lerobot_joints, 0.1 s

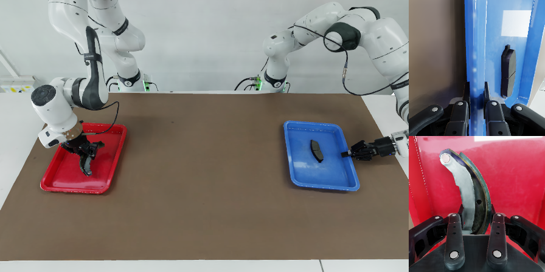R joints -4 9 -4 -124 0 134 -1, 552 -472 43, -1 0 -100, -10 -100 0, 39. L joints 22 38 10 -86 -41 84 55, 543 599 31, -10 -77 -63, -8 -63 77, 15. Camera 1053 -28 861, -59 3 -80, 2 100 2
{"right_j1.pos": -3.7, "right_j2.pos": 8.9, "right_j3.pos": -4.4, "right_j4.pos": -124.0, "right_j5.pos": -0.1, "right_j6.pos": 134.1, "right_j7.pos": -0.6, "right_grip.pos": 44, "left_j1.pos": 22.0, "left_j2.pos": 38.5, "left_j3.pos": 10.5, "left_j4.pos": -85.9, "left_j5.pos": -41.0, "left_j6.pos": 84.4, "left_j7.pos": 55.3, "left_grip.pos": 17}

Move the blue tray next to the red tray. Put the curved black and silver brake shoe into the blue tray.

{"right_j1.pos": -3.2, "right_j2.pos": 5.5, "right_j3.pos": -3.8, "right_j4.pos": -122.0, "right_j5.pos": -0.7, "right_j6.pos": 129.1, "right_j7.pos": 0.0, "right_grip.pos": 0, "left_j1.pos": 17.5, "left_j2.pos": 29.2, "left_j3.pos": 9.8, "left_j4.pos": -98.3, "left_j5.pos": -43.9, "left_j6.pos": 88.8, "left_j7.pos": 53.1, "left_grip.pos": 0}
